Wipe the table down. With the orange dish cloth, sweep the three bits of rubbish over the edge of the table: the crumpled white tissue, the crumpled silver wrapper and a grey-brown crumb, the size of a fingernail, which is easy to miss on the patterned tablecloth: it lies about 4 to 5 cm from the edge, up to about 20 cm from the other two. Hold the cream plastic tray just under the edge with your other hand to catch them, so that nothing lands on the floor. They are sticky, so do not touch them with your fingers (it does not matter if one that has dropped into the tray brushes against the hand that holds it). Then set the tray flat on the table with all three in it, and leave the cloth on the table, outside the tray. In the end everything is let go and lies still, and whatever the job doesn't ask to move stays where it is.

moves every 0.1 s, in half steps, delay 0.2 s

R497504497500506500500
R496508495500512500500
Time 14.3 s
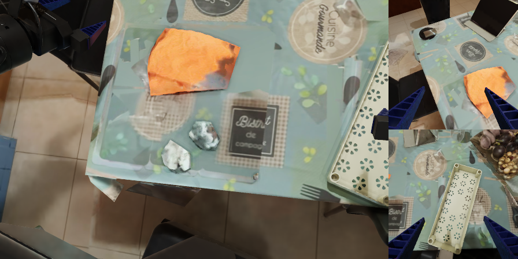C574 R559655285508582556599499488104e549624193 L411657348547559565580501441103e359641249

R490516491500518500495
R486520488500522500495e502498484
R480526484498530501492e502498484
R483530481497536499495
R476532480498536501493
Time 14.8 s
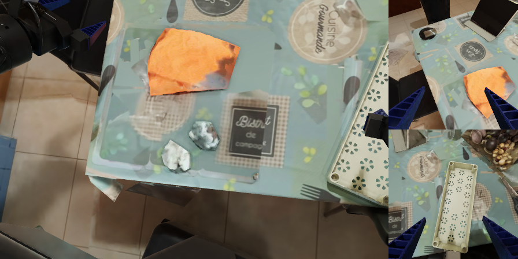C574 R558657283517582554596500471099e547626191 L411657348547559565580501441103e359641249

R476532480501536502495
R477532481501536502492e492508508
R477532481498536501494e498502512
R481528482497536499492
R476530484498536501495
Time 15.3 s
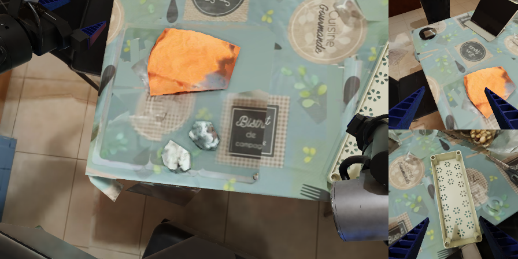C574 R554665278534583545579501439088e544630193 L411657348547559565580501441103e359641249

R475530482499538503493
R479532481501538502495e513484527
R480532483500538500492e559436536
R487528479497536497494
R486528482497534497492
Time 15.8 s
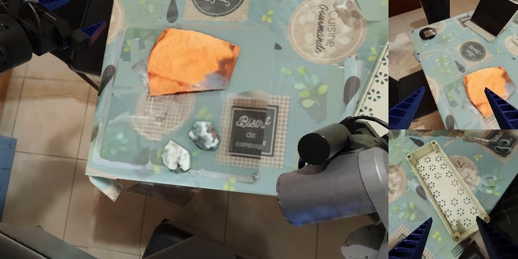C574 R548673273546583530551502414077e542630199 L411657348547559565580501441103e359641249

R488528481497536497495
R488528481497538499493e516448563
R489526483497538499495
R489526483499536498492
R483528481499538498495
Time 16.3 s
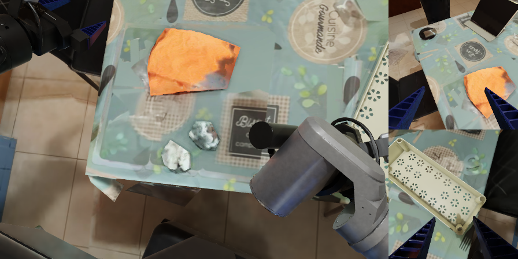C574 R544681268553584511518501402065e550616213 L411657348547559565580501441103e359641249

R485528480497538499493e486486545
R484528483497538499495
R485528485500538500492
R483530481500538500494
R487526484497534499494e486500523
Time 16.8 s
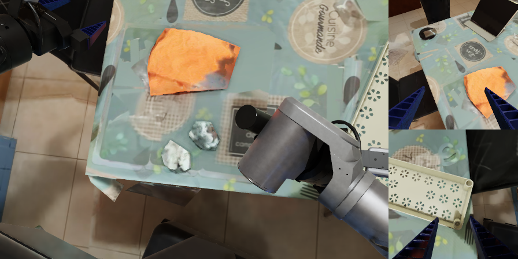C574 R539688263554584491482501402055e547613223 L411657348547559565580501441103e359641249

R487522486498528501500e490494522
R493514494500520500500
R495510493500514500500
R497506497500508500500
Re501490508
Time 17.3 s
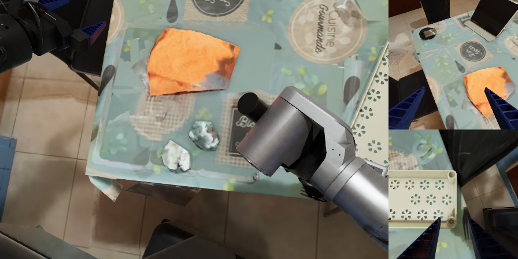C574 R536694259549584477458500409048e544614227 L411657348547559565580501441103e359641249

Re501488508
R503498503
hold
hold
hold
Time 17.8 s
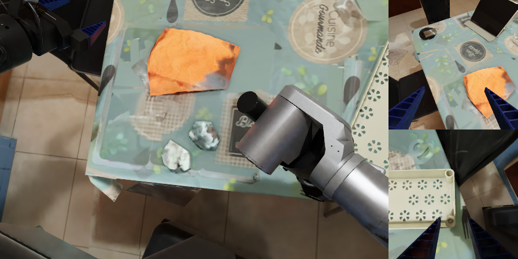C574 R535694259549584476456500410048e544613228 L411657348547559565580501441103e359641249

hold
R506510498
R512520493
R517526489
R515524489e507482506
R513522490e507476512
R516514496
R513514495
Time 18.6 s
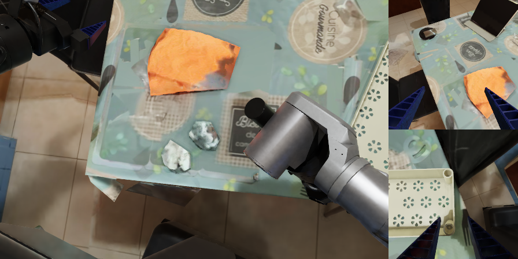C574 R537699258548584476456499410048e545613228 L411657348547559565580501441103e359641249

R511516495
R511516491e502490506
R510516492e501486508
R512510497
R509510496
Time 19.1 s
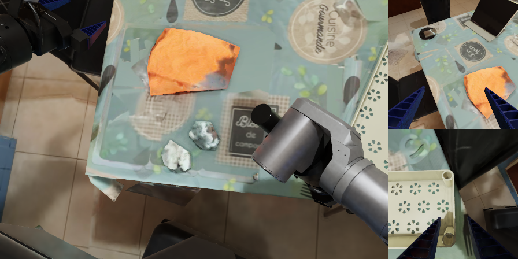C574 R540703257548584476456500410048e545611228 L411657348547559565580501441103e359641249

R507510495
R508510494
R507510495
R507510495e500492506
R506510493e499490509
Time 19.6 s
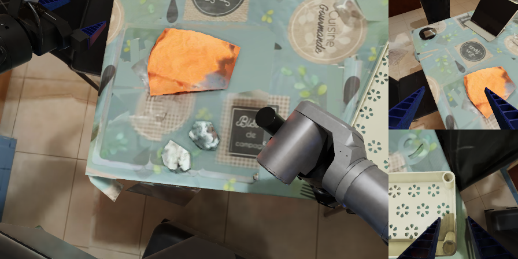C574 R542706256549584476456500410048e546610229 L411657348547559565580501441103e359641249

R507504497
R506504498
R506506498
R506508498
R507510495
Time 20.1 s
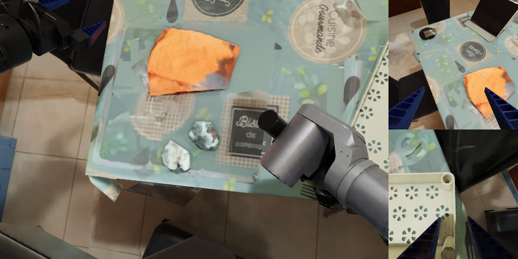C574 R543707255549584476456500410048e546609229 L411657348547559565580501441103e359641249

R505510496
R504510494
R503508497
R501504497500500500460
R499502498500500500460
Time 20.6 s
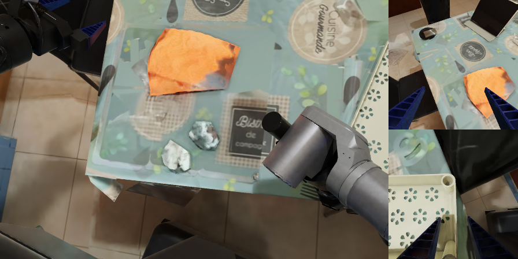C574 R544709255549584476456500410048e546610229 L411657348547559565580501441103e359641249

R499502498500500500465
R499502498500500500485
hold
hold
hold
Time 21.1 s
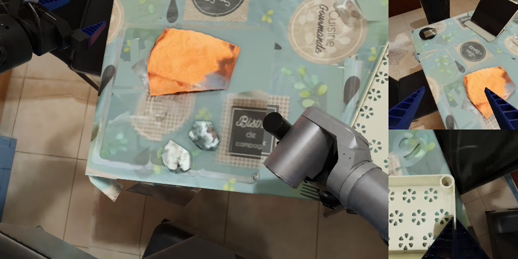C574 R545709255549584476455500410002e546610229 L411657348547559565580501441103e359641249

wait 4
R499494498
R499488498
R496474500500494500498 L504502498500502500500
R495462504500490500498 L506506500499504503500
R489458505500482500498 L512512497498506505500
R486458504500476500498 L514514496498508505500
R479466502502468499498 L517518495496512506500
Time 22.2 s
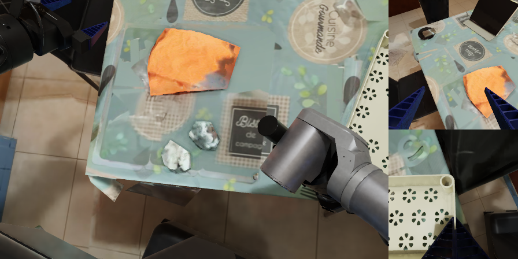C574 R543705254550584478460499408002e547607228 L412658348548560564579501439103e359641249

R477472501502462499498 L522520495495514509500
R475484497500460500498 L524522494495514509500
R478492499499460498498e501484508 L524522494495514509500
R479496496499460498498e499486509 L522524495495514509495
R475496497500460500498 L524522494495514509495
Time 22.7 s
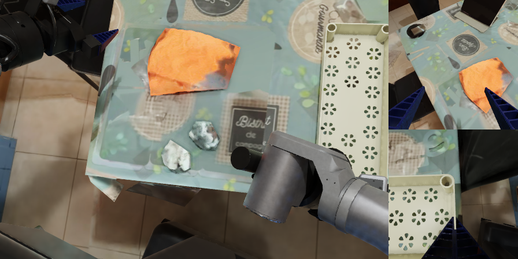C574 R537699254554584495490500401002e549603227 L417662347550565556572504431103e359640253

R474498494500460500498 L523524493495514509500
R478498494500460500498 L524522494495514509500
R477498492500460500498 L522522495495514509500
R477496492500462500498 L522522495497514508500
R476496490500462500498e511512474 L521524493495514509500
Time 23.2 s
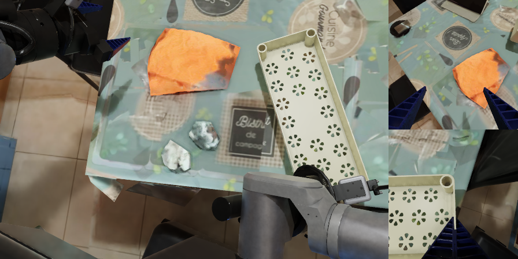C574 R531699253553584514526500404002e550602228 L423668345552571547563506422099e360638259

R478496490500460500498e515516463 L523522493495514509500
R477500481498462501498 L522520495495514509494
R476500484500462500498 L522522495495514509494
R475500482500462500498e515514459 L522522495495514509500
R474498479498462501498e517518447 L523522493495514509500
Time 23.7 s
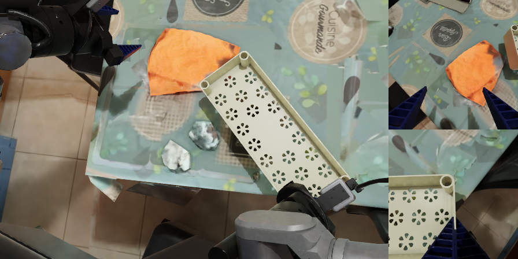C574 R525698250544584532559500419002e552604222 L429674344551577538552507415095e362637265

R472498475499464503498 L521522493495514509500
R468498476501462502498 L522522495495514509500
R469500467500462500498e512510452 L522522495495514509500
R466500466500462500498e512514441 L522522495497514508500
R463502463498464501498 L521524493497514508495
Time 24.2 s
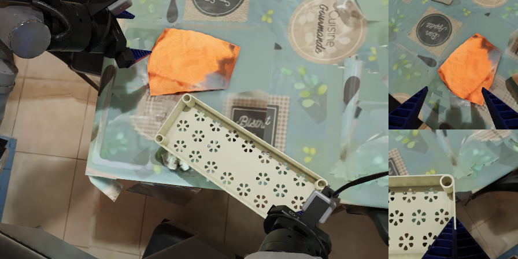C574 R518698245530584546584500445002e555606213 L434679342550582528540507409094e366635271

R460500462498462501498 L523524493495514509495
R463500463498466501498e507506449 L525522492495514509500
R467500464498470501498e507508439 L524522494495514509500
R473504472500480500498 L523522493495514509500
R477508477500482500498 L524522494495514509500
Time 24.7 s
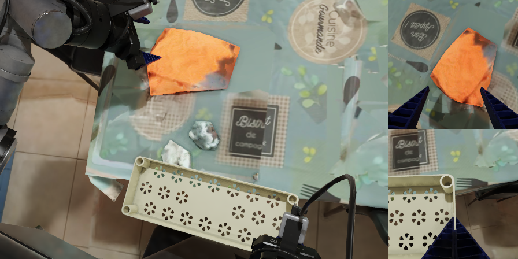C574 R508698237513584553597500477002e557608202 L440685341546586519528507404089e372634276

R483522485500488500498e497514467 L524522494495514509495
R492534490500492500498e494518459 L523522493495512509495
R502548499 L523522493495512509500
R505560502 L523524493495514509500
R502566504e479536472 L522524495495514509500
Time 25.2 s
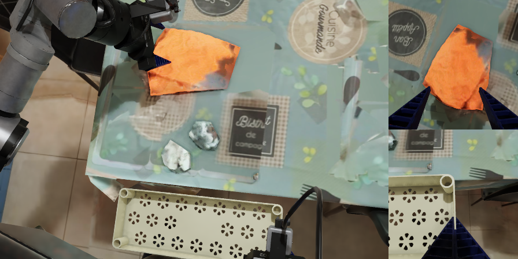C574 R503704232506584554599500489002e556612193 L445690339541590511516504401085e379632281

R503566503e477538460 L521522493495514509500
R505558502 L519518494497512508500
R504550505 L516516496496510506500
R502536504 L511514495497508503500
R502524504e487516475 L509510496497504503500
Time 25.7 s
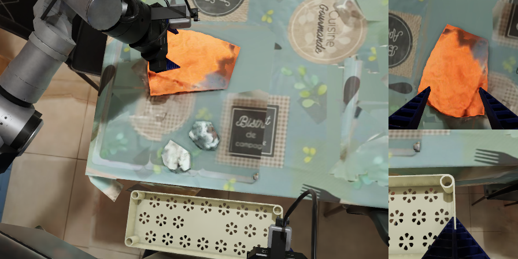C574 R504720232506584554599500489002e552619188 L451695338536593503504501400084e387629285

R500510506e491510473 L507504497
R502502504
R502500506
hold
R502498504
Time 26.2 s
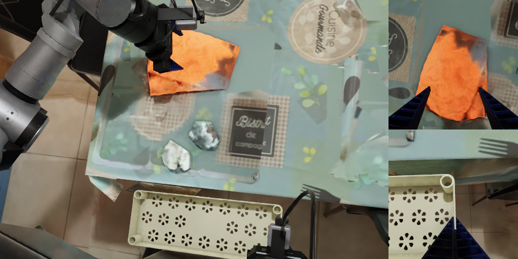C574 R504724232506584554599500489002e550622185 L452697337534594500501500400084e390628286

R500498504
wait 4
R502500504 L500512500
R500500506 L500522500
R500500506 L500526500
R500500506 L497524499
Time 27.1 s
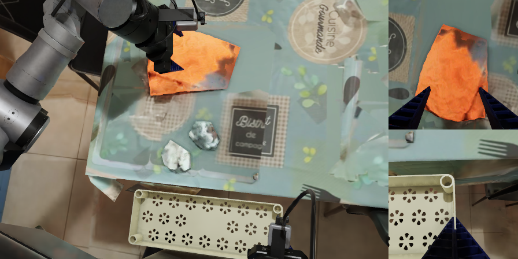C574 R504724232506584554599500489002e550622185 L452697337534594500501500400084e390628286

R500500506 L497522499
R500500506e496502491 L498520501
R500500504e495502489 L500518500e495494504
R503502501 L500516500e493494505
L494512502
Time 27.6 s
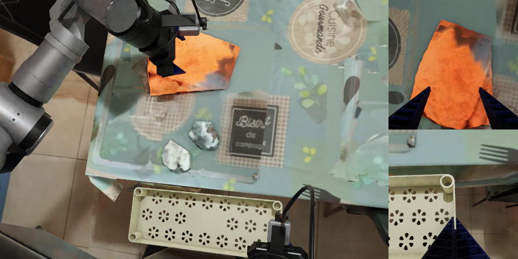C574 R504724234506584555599500489002e550622185 L452704337534594500501500400084e392629286

R503500501 L496510502
R502500506500502500498 L499510503
R503500507 L500512500
R502500510 L502510499
R504500509 L500508500e494494507
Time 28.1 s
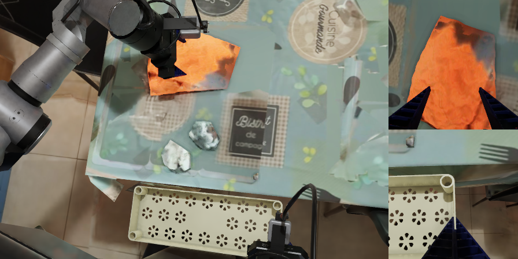C574 R504724234506584554599500489002e550622184 L452707337534594500501500400084e391629286

R505500511 L500508500e494492507
R503500507 L495508504
R502502504 L497510503
L499510503
R501500502 L500510500
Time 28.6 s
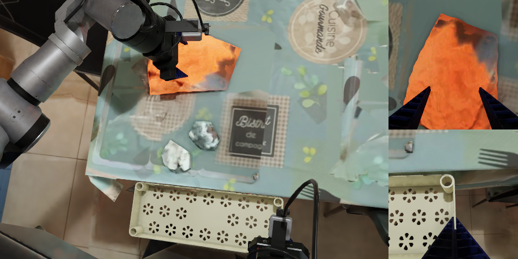C574 R504724236506584554599500488002e550622185 L452709337534594500501500400084e391628287

R499500503 L499510498
L499508498
R500500504 L498508496
R502500506 L498506496e492492508
R502500506 L497506497e492492508
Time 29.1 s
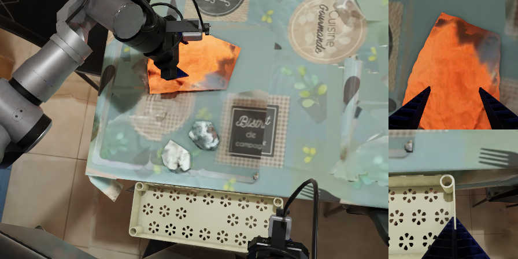C574 R504724236506584554599500488002e550622185 L452710338534594501501500400084e392628287

R502498504 L493504499
R502498504 L493504499
R502498506 L495504498
R502498504 L497504499
R502498504
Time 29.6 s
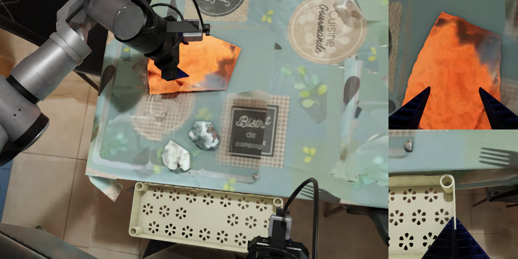C574 R504724236506584554599501488002e550622186 L453710338534594501501500400084e392627288

R502498504
R502498504
R502498504
R502498504
R502498504
R502498504 L512504471500506500500
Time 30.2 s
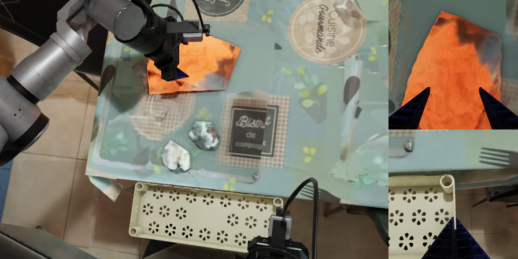C574 R504724236506584554599500488002e550622186 L452711338534594500501500400084e391627287

R502498504 L522508445500514500500
R502498504 L522510445500514500500
R502498504 L520510444498512501500
R502498504 L523512430497512499500
R502498504 L518510440497510499500
R502498504 L506508437498506501500
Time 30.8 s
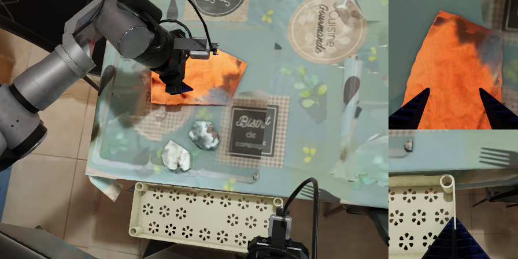C574 R504724236506584554599500488002e550622186 L457712328534594499492501400084e389630284

R502498504 L497508425
R502498504 L496506443
R502498504 L491506443
R502498504 L488506429
R502498504 L489506444
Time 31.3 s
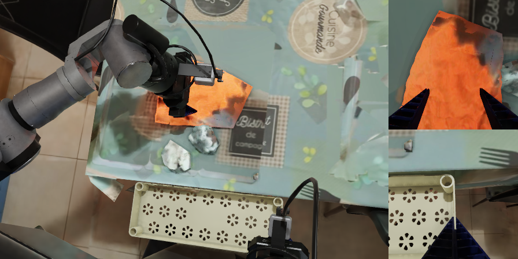C574 R504724236506584554599500488002e550622186 L459712314535594498489501401084e384635279

R502498504 L489506444
R502498504 L486506430
R502498504 L490506441
R502498504 L490506441
R502498504 L488506429
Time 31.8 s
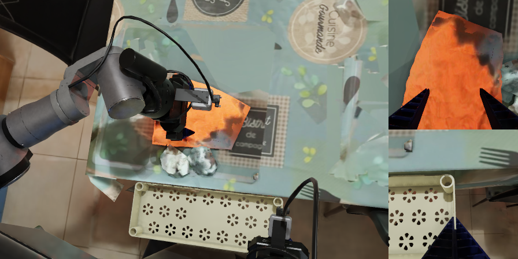C574 R504724236506584554599500488002e550622186 L457712301535594498489502401085e377638273

R502498504 L489506442
R502498504 L488506440
R502498504 L485506428
R502498504 L488506440
R502498504 L488506440
